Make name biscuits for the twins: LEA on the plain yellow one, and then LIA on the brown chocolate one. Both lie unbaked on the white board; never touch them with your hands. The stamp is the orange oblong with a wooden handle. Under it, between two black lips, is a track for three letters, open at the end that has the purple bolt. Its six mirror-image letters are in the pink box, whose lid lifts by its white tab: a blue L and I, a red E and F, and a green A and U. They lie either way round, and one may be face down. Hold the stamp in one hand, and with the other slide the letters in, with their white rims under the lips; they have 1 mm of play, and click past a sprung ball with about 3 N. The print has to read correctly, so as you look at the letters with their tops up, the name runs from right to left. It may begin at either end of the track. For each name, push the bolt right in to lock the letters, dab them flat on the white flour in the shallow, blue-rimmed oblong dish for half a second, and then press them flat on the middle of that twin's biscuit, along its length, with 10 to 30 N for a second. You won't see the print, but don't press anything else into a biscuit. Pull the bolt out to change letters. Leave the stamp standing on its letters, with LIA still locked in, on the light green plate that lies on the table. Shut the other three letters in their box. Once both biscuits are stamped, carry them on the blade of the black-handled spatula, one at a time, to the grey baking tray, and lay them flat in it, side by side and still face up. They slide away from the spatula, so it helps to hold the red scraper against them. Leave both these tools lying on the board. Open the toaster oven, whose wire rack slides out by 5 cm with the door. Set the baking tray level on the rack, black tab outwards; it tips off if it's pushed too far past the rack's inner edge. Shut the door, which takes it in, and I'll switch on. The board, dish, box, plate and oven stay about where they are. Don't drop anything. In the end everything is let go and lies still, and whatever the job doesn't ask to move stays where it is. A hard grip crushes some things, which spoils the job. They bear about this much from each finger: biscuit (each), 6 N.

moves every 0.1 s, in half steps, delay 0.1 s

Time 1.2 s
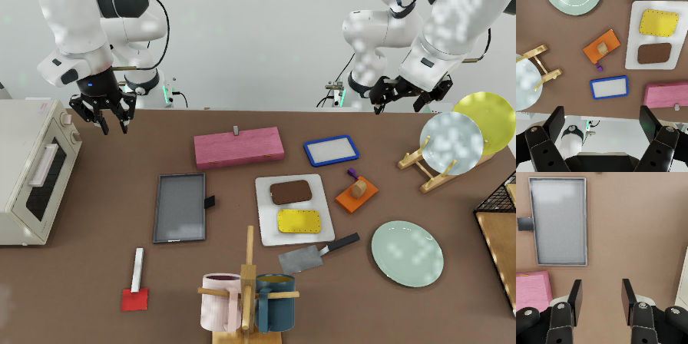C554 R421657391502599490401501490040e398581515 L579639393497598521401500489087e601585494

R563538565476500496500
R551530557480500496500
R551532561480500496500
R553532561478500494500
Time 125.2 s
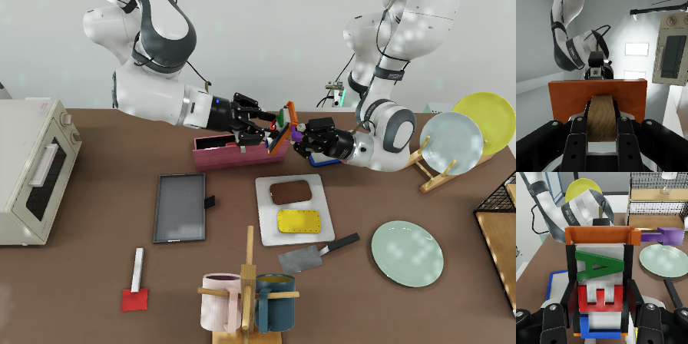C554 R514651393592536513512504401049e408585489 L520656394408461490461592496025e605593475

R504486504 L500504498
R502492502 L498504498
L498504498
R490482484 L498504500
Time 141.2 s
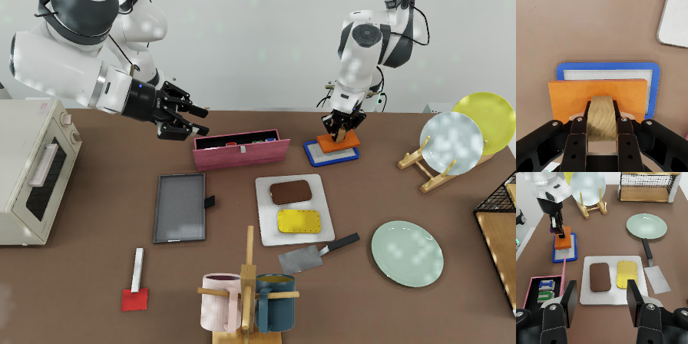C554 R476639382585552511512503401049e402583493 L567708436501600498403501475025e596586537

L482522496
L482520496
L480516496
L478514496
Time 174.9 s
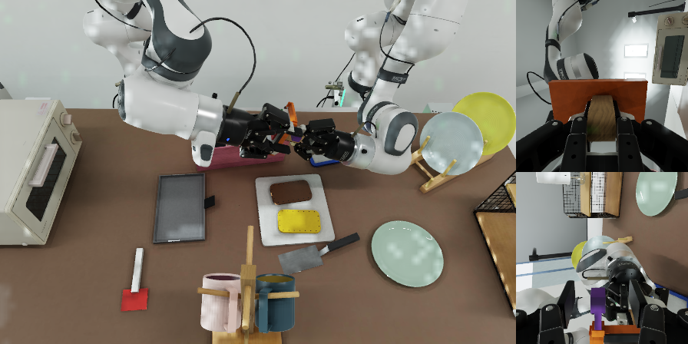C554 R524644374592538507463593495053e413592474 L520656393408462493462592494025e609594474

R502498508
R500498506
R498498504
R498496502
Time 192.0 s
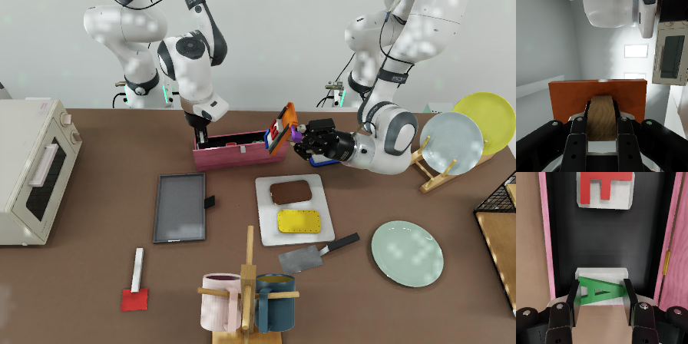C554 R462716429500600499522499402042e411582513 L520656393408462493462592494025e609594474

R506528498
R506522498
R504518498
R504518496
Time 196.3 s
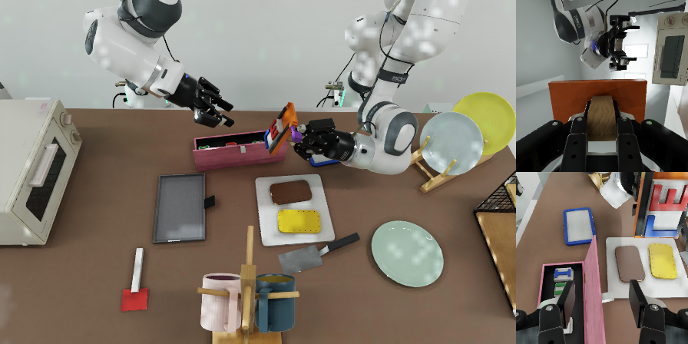C554 R489660409580560506508498400054e401581514 L520656393408462493462592494025e609594474

R585436439505496452500
R583450439503496460500
R581470441500496472500
R575484445498496480500
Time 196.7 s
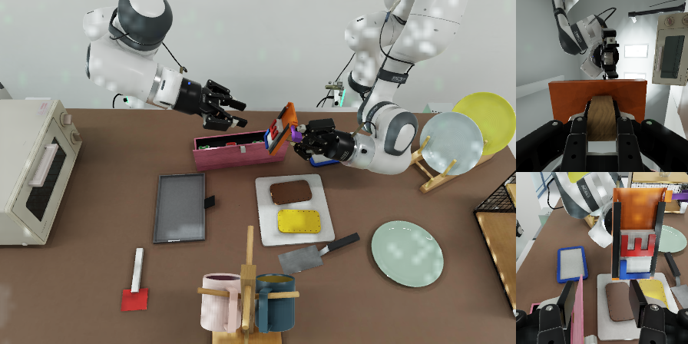C554 R497653402590543506507500400054e403582505 L520656393408462493462592494025e609594474

R569490451498496484500
R563490457496498488500
R555488461496498488500
R550488473494498490500
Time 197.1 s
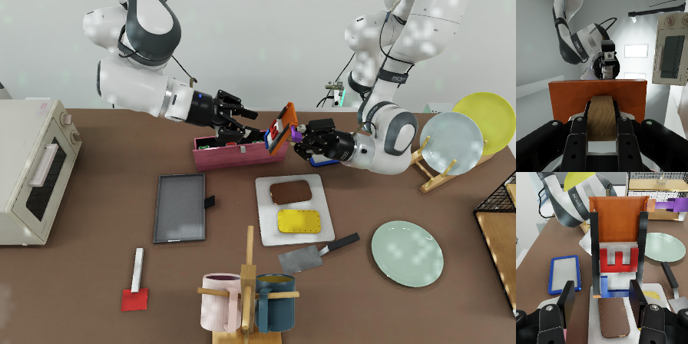C554 R504654396591540508508501400054e405583496 L520656393408462493462592494025e609594474

R546486481494498490500
R544488487494500490500
R542488491496500490500
R540488493496500490500
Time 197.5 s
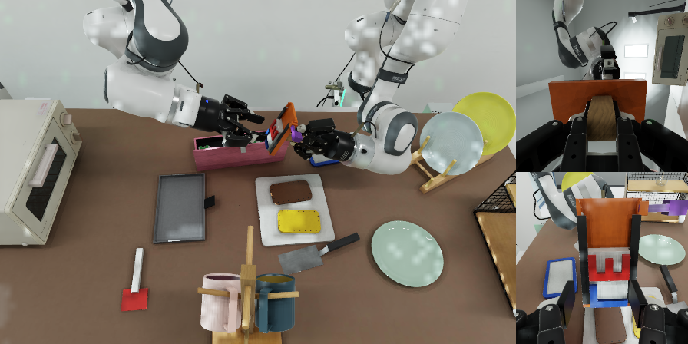C554 R508655394591540508509501400054e407584493 L520656393408462493462592494025e609594474

R540488493494500492500
R536488493494500492500
R532486493494500492500
R526484492496500490500
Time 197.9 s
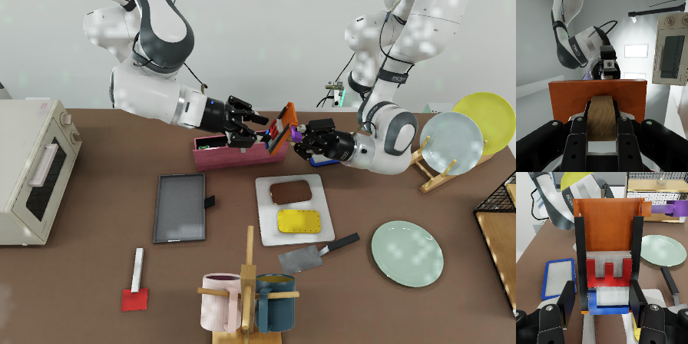C554 R511656395591540508509501400054e408584492 L520656393408462493462592494025e609594474

R522482490496500490500
R522482490496500490500
R522482492496500490500
R518486494496500492500
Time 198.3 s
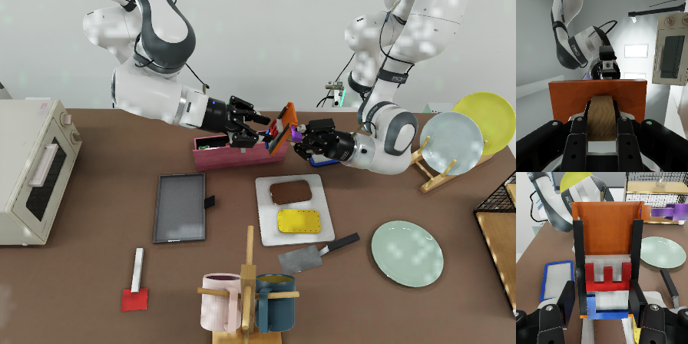C554 R512655394592538508508500400054e408584491 L520656393408462493462592494025e609594474

R512492496
R504496496
hold
hold
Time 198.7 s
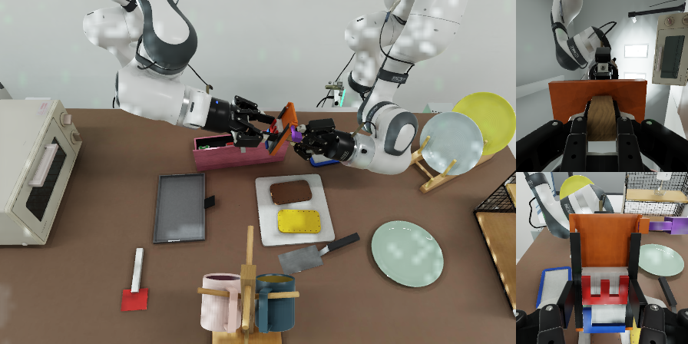C554 R514654394593536508509499400054e409585491 L520656393408462493462592494025e609594474

hold
hold
hold
hold
R500500502500500500460
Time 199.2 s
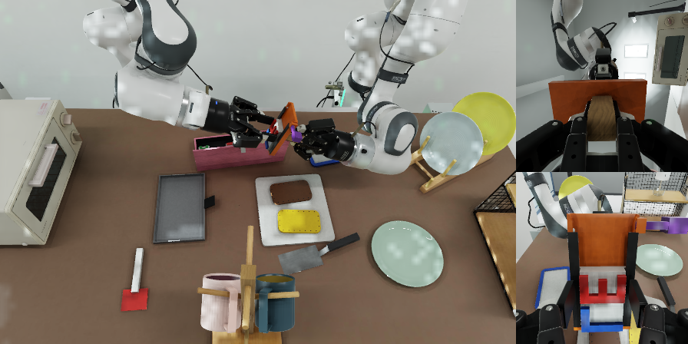C554 R514654393593536507509499400054e409585491 L520656393408462493462592494025e609594474

R498500502500500500460
R498500502500500500460
R500500504500498500460
R500500504500498500460
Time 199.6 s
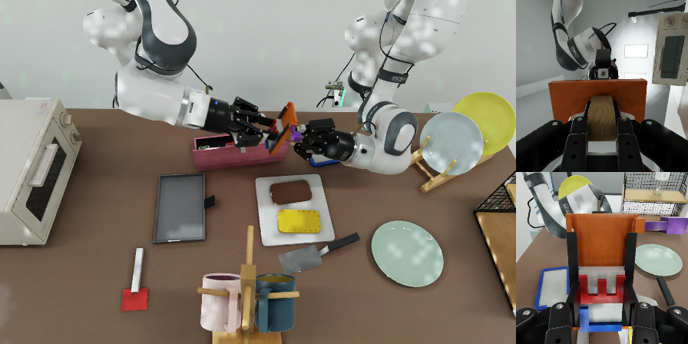C554 R513654393593536507508499400042e409585491 L520656393408462493462592494025e609594474

R500500504500498500460
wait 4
R508478502
R516454502502496500490
R522438502
R526430504504496502490
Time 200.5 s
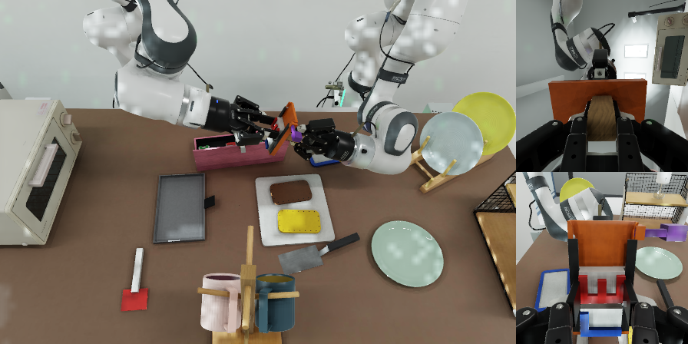C554 R515650393594534508510498401042e409585491 L520656393408462493462592494025e609594474

R524434504504498504490
R522436506504500506490
R520438506504500506490
R522436506
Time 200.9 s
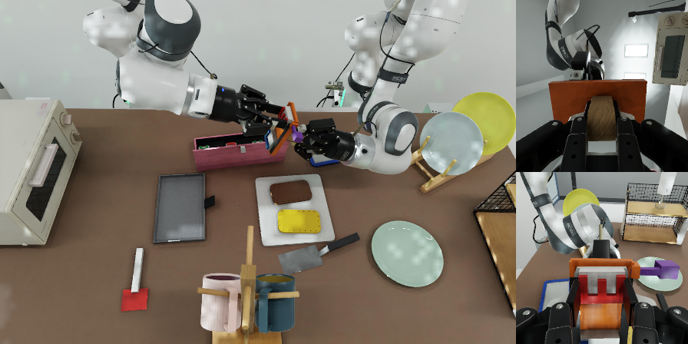C554 R518643393593534510511498401042e409585491 L520656393408461493462592494025e609594474

R522436508 L498504502
R522436508 L498504502
R514454506 L498504502
R506474504502502506490
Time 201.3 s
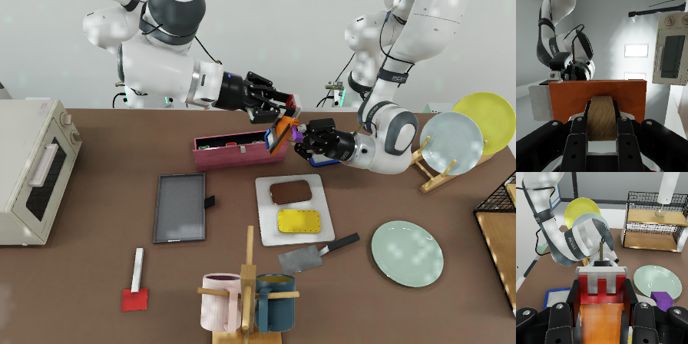C554 R522634394593534511512498401042e409584492 L520656393408461492462592494025e609594474

R500490502502502506490
R496498502504502506490
R496498502504502506490
R496498502504502506490
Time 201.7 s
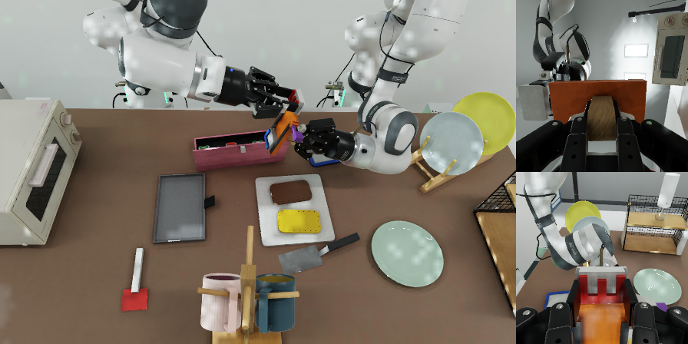C554 R522632394593534511512498401042e409584493 L520656393408461492462592494025e609594474

R498496502
R498496502
R498496500
hold
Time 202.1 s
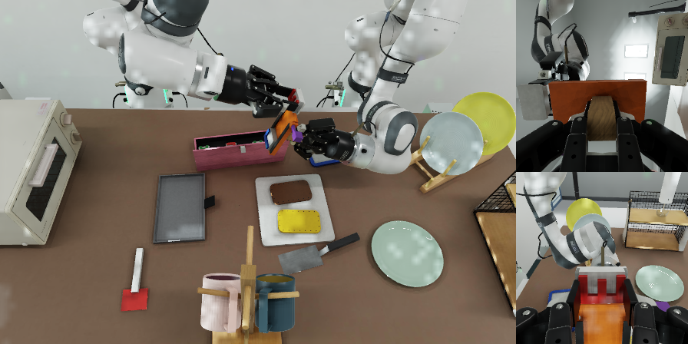C554 R522632395593536511512500401042e409584493 L520656394408461493462592494025e609594474

R496500496
R496502496
R498504498
hold
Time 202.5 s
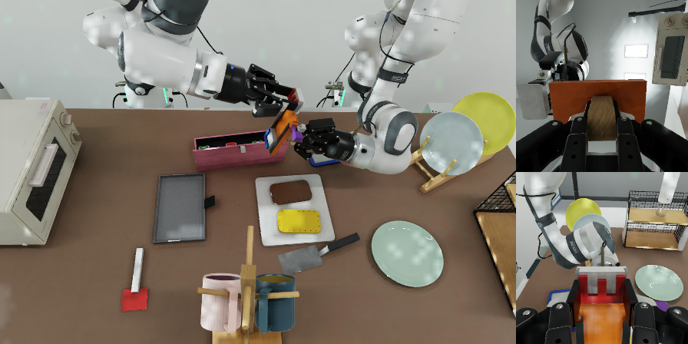C554 R522631394593536511511500401042e409584493 L520656394408461493462592494025e609594474

hold
hold
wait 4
R470492502500502498490
R442482503500504498490
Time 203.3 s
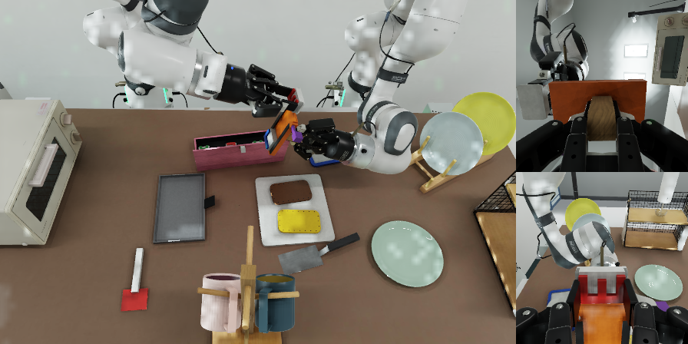C554 R522632394593536510511500401042e408584493 L520657394408462492462592494025e609594474

R444482505
R433484531498502500490
R429494555
R423502573498498504490
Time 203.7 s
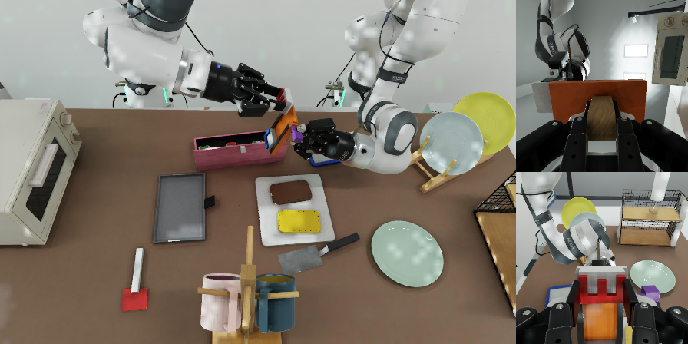C554 R515630393593537507508500400042e406583497 L520657394408462492462592494025e609594474

R429526579498496514490
R439546579496496526490
R457548569496496526490
R471558562495498532490
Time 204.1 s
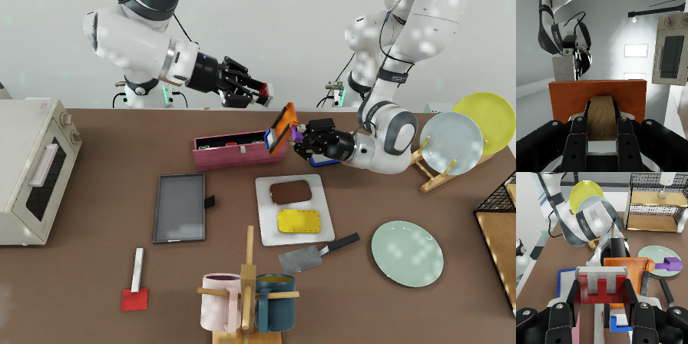C554 R505636404588547508510499400042e403581507 L520657394408462492462592494025e609594474

R479568556495500536490
R487556542496500530490
R489558542495500532490
R485562544495500536490
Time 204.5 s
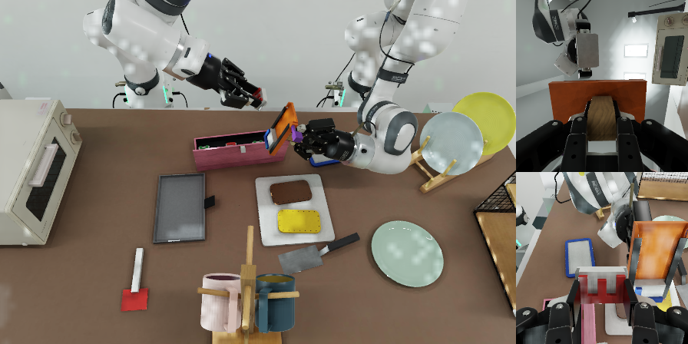C554 R503646410580560508511499401042e402581512 L520657394408462492462592494025e609594474

R485550536496500530490
R487554540495500532490
R483562544495500536490
R483550536496502530490
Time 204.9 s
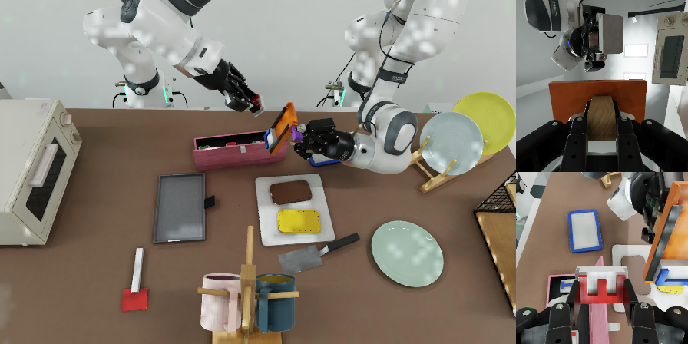C554 R502657416565575507512499401042e403581515 L520657394408462492462592494025e609594474

R485556540495502532490
R481560542493502536490
R481550534496500530490
R483554538495500532490
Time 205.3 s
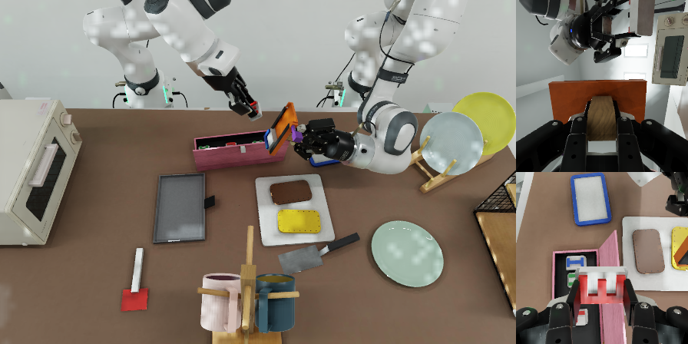C554 R500666421552585506512499401042e404582516 L520657394408462492462592494025e609594474

R481560538493500536490
R484550530494502530490
R485556534493500532490
R483562536495500536490
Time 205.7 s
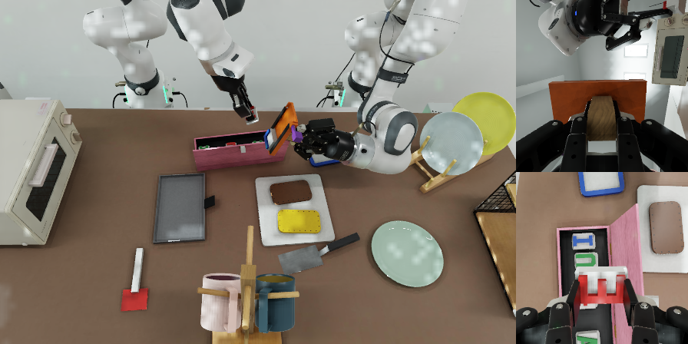C554 R498676427535594503513498401042e406582518 L520657394408462492462592494025e609594474

R486552528496500530490
R492560528498500530490
R492568528497500534490
R494564522498500530490
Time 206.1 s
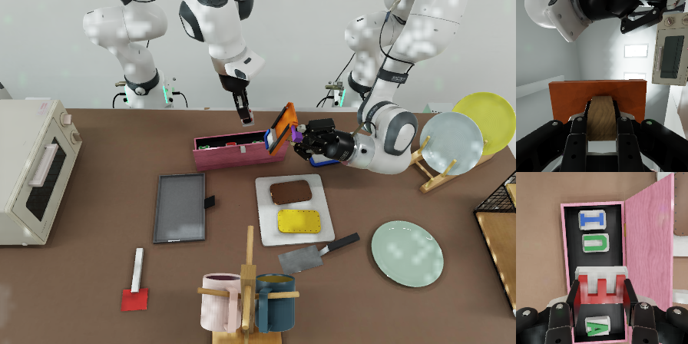C554 R496684432519598500513497401042e408582518 L520657393408462493462592494025e609594474

R500574518500500524490
R500580508502500518490
R500582500502500514490
R504572498502500510490
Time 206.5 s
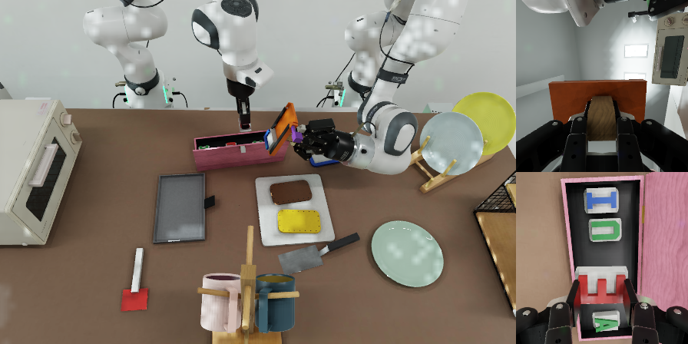C554 R494695436505600498514497401042e411582514 L520657393408462493462592494025e609594474

R508562494502500506490
R510550490
R510542488
R510536488
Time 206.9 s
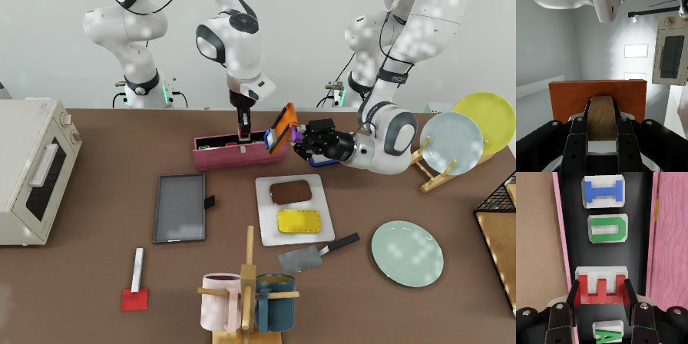C554 R494704436501600498514498401042e413583507 L520657393408462493462592494025e609594474

R508532490
R508528492
R508526492
R508524494
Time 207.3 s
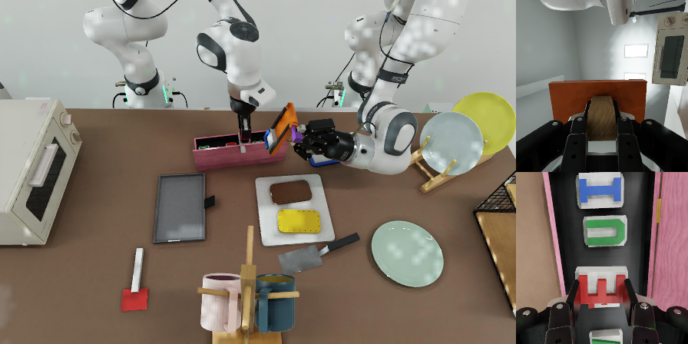C554 R494708435501600498514498401042e414583503 L520657393408462493462592494025e609594474

R508524494
R508520494
R506516494
R506510494
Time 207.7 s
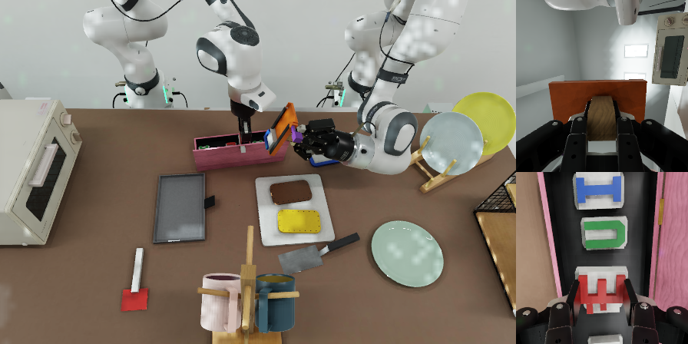C554 R494711434501600498514498401042e414584500 L520657393408462493462592494025e609594474

R506508494
R506506496
R506506496
R506506496
R506504496
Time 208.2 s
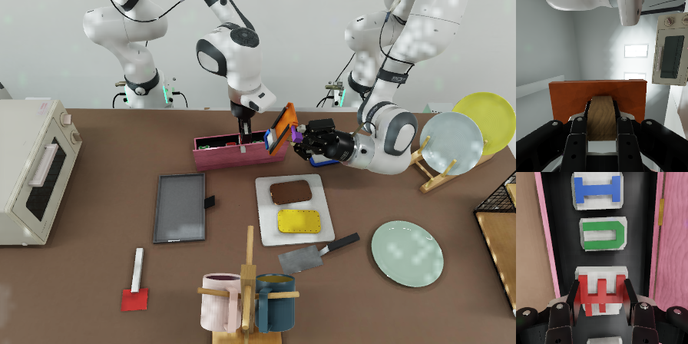C554 R494711434501600498514498401042e414584499 L520657393408462493462592494025e609594474

R504502496
R504498496
R504496496
R504496498
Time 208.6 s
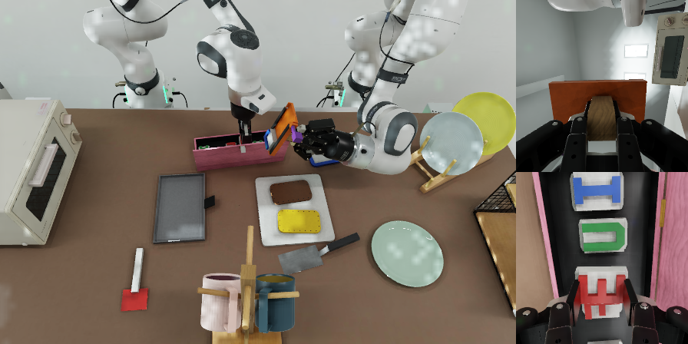C554 R495712434501600498514498401042e414584498 L520657393408462493462592494025e609594474

R502496498
hold
hold
hold
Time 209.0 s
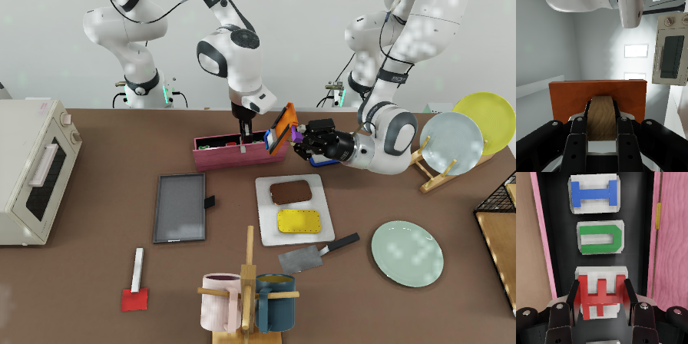C554 R495712433502600498514498401042e415584498 L520657393408462493462592494025e609594474

R498512502
R498522502
R498528502
R500524502
R502522500
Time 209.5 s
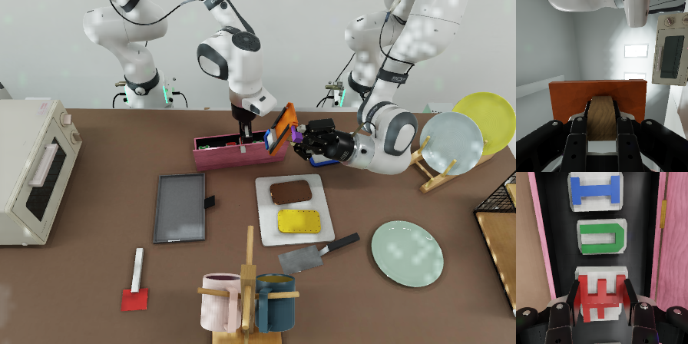C554 R495714434501600499514499401042e415584497 L520657393408462493462592494025e609594474

R502520498
R500520498
R500520498
R500522498
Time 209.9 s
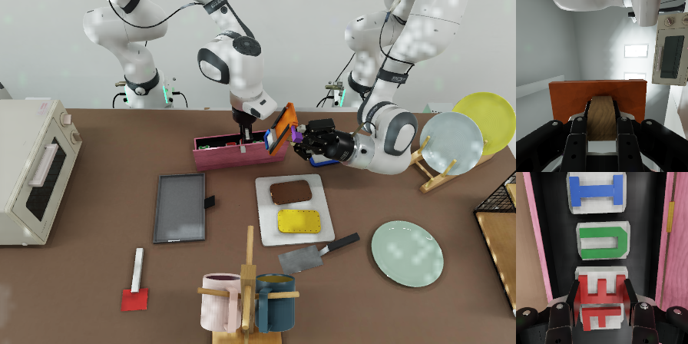C554 R495717434501600499514499401042e415585494 L520657393408462493462592494025e609594474

R498518498
R498512498
R498508498
R498504498
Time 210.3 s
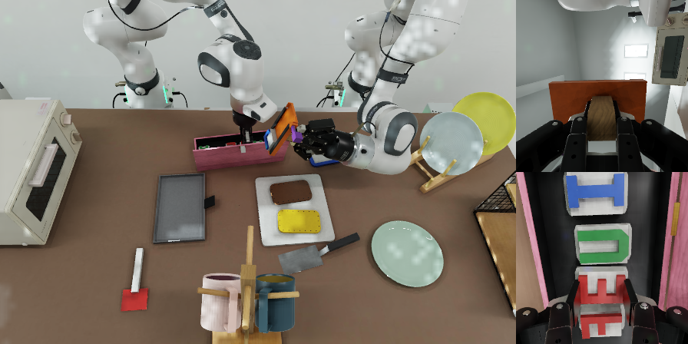C554 R495719434501600499514499401042e416586492 L520657393408462493462592494025e609594474

hold
hold
R496502500
R496504502
